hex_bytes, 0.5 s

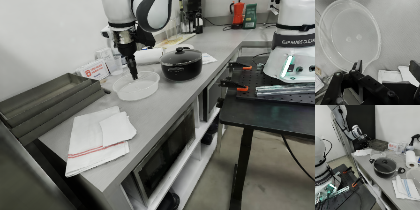R -153 268 700, -9 94 33, 22 35 -91, 88. Camera 439, -9 54 84, 99 17 0

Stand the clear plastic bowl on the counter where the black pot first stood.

8007FE7F3800800800000
